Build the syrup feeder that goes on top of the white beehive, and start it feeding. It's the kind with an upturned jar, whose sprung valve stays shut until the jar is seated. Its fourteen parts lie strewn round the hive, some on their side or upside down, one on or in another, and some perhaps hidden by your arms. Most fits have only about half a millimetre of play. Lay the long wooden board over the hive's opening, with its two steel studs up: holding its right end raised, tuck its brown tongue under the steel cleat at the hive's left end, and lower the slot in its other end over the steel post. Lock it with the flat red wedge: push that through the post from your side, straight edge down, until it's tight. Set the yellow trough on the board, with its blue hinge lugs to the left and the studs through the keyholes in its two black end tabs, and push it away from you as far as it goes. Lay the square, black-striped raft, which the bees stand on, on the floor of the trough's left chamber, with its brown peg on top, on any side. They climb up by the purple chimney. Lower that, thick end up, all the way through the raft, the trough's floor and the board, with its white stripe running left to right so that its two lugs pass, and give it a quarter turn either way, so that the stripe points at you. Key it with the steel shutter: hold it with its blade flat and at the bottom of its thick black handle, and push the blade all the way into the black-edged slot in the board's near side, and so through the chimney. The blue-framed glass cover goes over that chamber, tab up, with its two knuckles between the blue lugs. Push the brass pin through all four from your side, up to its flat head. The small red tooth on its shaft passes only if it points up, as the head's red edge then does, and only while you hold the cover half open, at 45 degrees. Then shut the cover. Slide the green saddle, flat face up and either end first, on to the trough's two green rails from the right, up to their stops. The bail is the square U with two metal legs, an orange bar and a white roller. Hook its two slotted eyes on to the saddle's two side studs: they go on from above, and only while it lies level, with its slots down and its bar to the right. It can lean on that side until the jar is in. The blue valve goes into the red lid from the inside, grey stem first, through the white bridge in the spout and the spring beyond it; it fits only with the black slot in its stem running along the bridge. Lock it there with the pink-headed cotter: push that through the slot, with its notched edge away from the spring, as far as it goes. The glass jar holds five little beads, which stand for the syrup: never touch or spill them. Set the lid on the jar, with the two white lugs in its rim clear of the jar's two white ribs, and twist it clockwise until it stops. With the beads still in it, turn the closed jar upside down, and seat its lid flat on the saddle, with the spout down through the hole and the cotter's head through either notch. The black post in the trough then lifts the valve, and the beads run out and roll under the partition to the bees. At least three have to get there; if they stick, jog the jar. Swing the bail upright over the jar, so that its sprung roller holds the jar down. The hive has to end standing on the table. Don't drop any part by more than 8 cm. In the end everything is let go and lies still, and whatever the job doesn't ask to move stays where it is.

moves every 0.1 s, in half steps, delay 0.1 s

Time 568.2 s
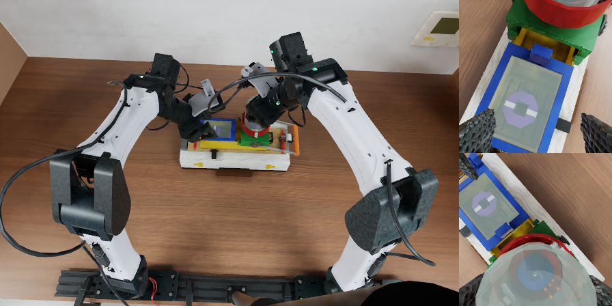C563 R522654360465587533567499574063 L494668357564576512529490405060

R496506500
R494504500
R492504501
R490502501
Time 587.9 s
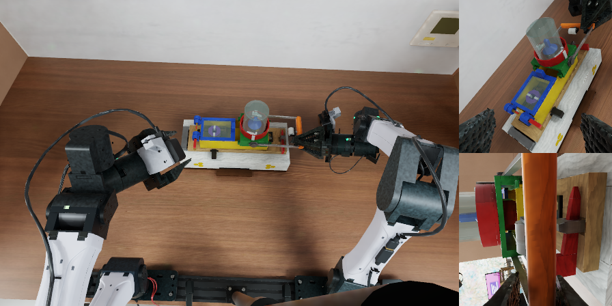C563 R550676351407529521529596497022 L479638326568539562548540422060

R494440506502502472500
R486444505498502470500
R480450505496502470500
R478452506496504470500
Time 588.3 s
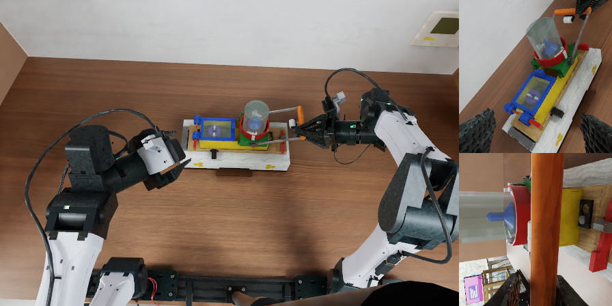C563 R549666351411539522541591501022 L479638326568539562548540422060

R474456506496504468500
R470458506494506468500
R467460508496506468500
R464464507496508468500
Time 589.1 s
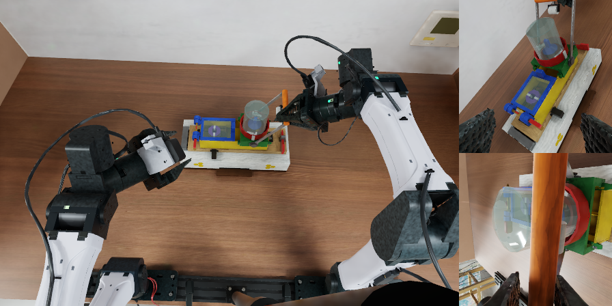C563 R535649351428567520569573502022 L479638326568539562548540422060

R479498514496510476500
R487508515495510480500
R491514517493510484500
R487516517493508486500
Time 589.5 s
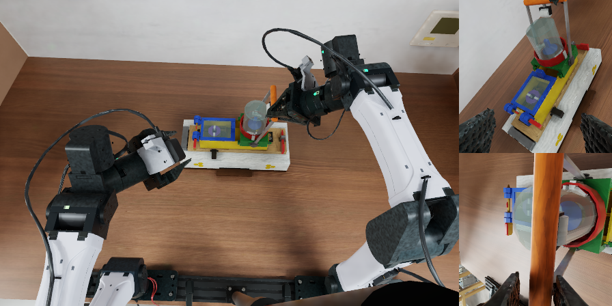C563 R530645351437574522576565502022 L479638326568539562548540422060

R485520517493506486500
R483520517493504486500
R481520515493504486500
R479520518493504488500
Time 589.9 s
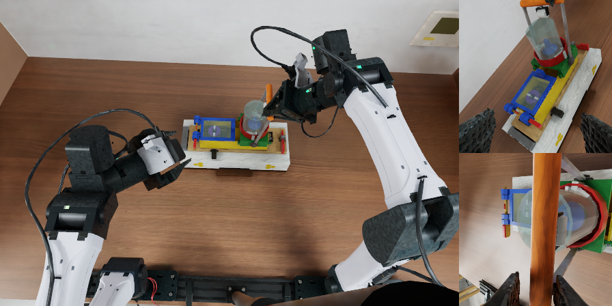C563 R527644351442578522580560501022 L479638326568539562548540422060

R479520516495504488500
R483522517493506486500
R485526517493506486500
R485528519493506486500
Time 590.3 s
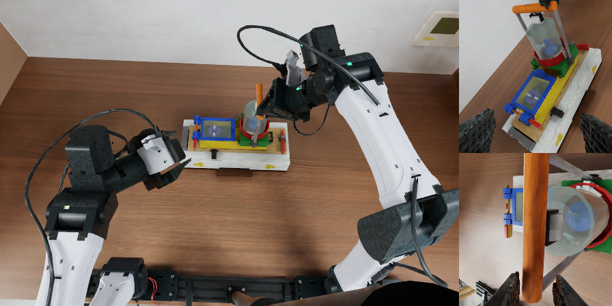C563 R524643350444580522582557502022 L479638326568539562548540422060

R489528517493506488500
R489528517493506488500
R489526517493506488500
R489526517493506488500
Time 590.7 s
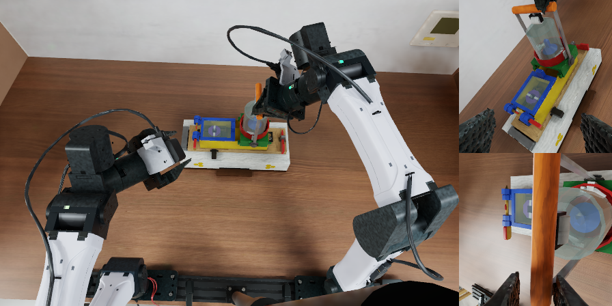C563 R521643351448583522585553501022 L479638326568539562548540422060

R493528517493504492500
R497528516496504494500
R499528516496504494500
R499528516494504494500
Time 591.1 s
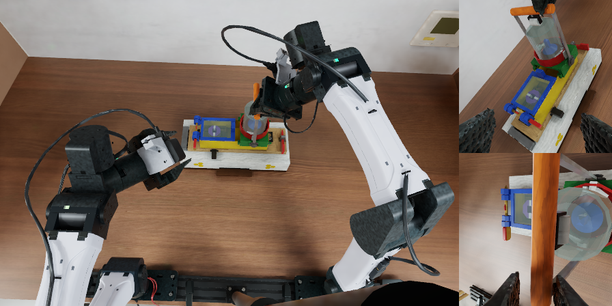C563 R520643351450584522586551501023 L479638326568539562548540422060

R499526516494504494500
R499526516494504496500
R499524512496504496500
R500514506
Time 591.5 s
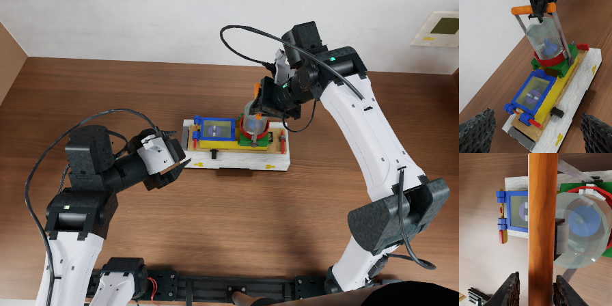C563 R520644352451585522587550499023 L479638326568539562548540422060

R500506504
R500506500
R500506500
R500506500
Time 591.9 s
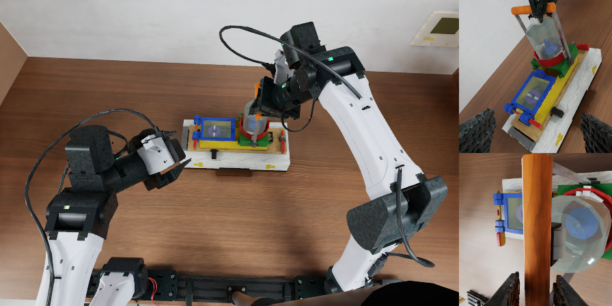C563 R520645353452585522587549498023 L479638326568539562548540422060

R500506498
R500506498
R500506498
R500506498
R500504498
hold
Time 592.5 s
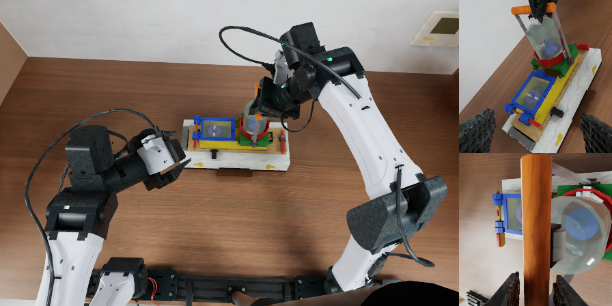C563 R520646353452585522587549498023 L479638326568539562548540422060

hold
hold
R500500500500498500517
R500500500500498500517
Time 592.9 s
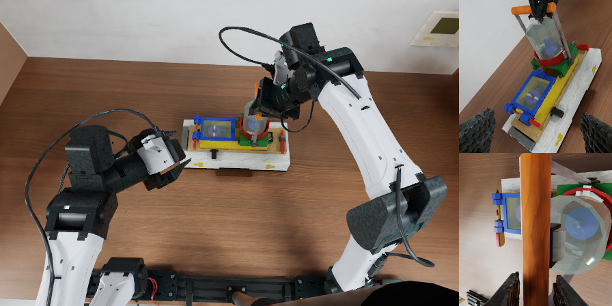C563 R520646353453585522587549498027 L479638326568539562548540422060

R500500500500500500508
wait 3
R506490498
R512484495
R516476495
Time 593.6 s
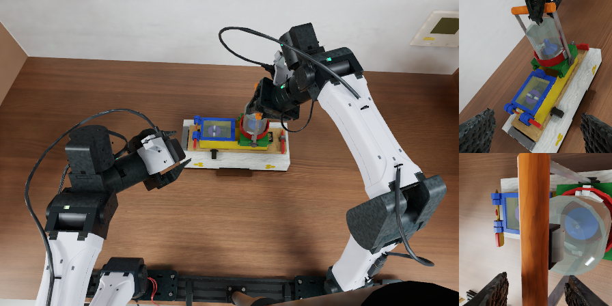C563 R520646353453585521587549498039 L479638326568539562548540422060

R518466499
R522448498506500504500
R530438498508500503500
R536430497508500503500
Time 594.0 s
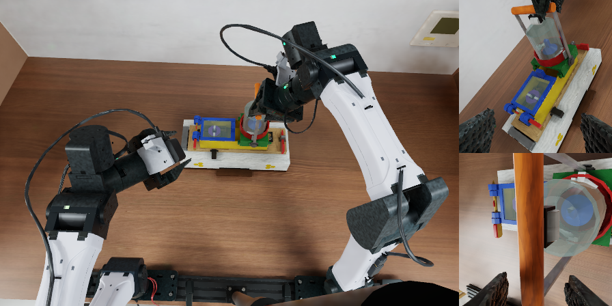C563 R522644350454587518588547496039 L479638326568539562548540422060

R538424495508500505500
R524442502508498505500
R513466507508498505500
R505484508504498504500
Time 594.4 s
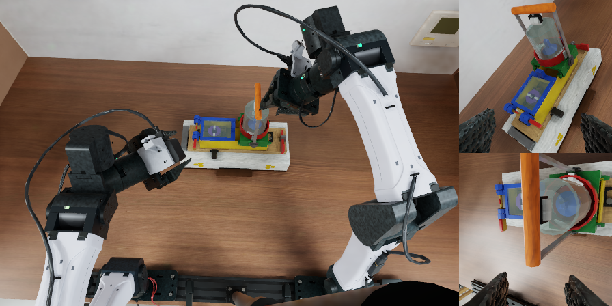C563 R527635348454586520588548496039 L479638326568539562548540422060

R504488506
R504488506
R504484504504498504500
R504486502
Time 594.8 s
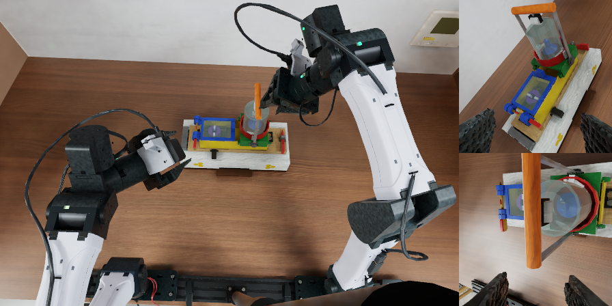C563 R527635349453586520587548497039 L479638326568539562548540422060

R502490502
R502496500
hold
hold
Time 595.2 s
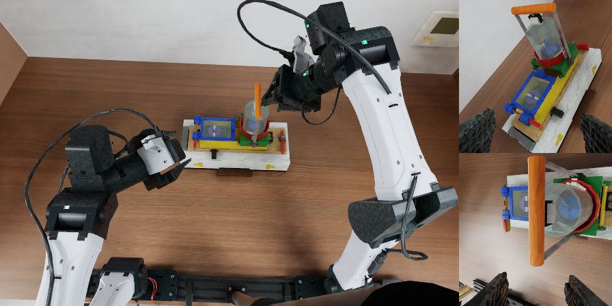C563 R527633349452585521587549498039 L479638326568539562548540422060

hold
hold
hold
hold
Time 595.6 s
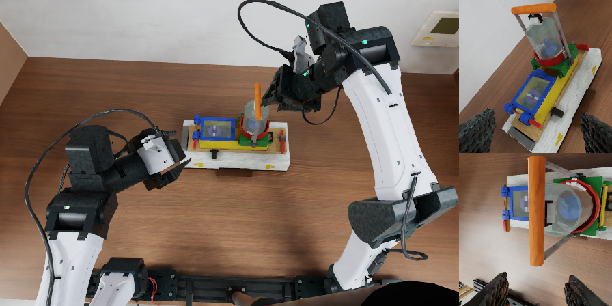C563 R527633349452585521587550498039 L479638326568539562548540422060

hold
hold
hold
hold
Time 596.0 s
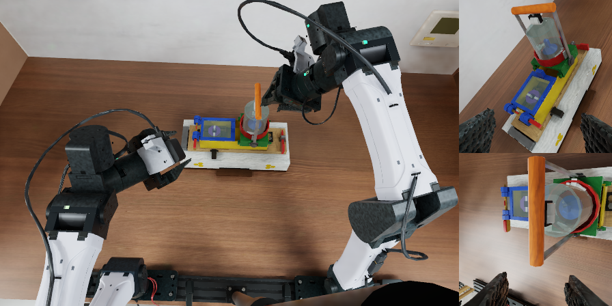C563 R527633349452585521587550498039 L479638326568539562548540422060

hold
hold
hold
hold
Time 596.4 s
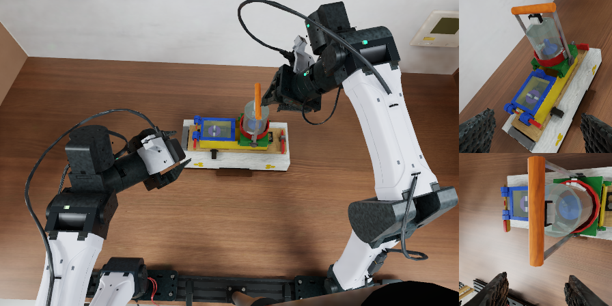C563 R527633349452585521587550498039 L479638326568539562548540422060

done
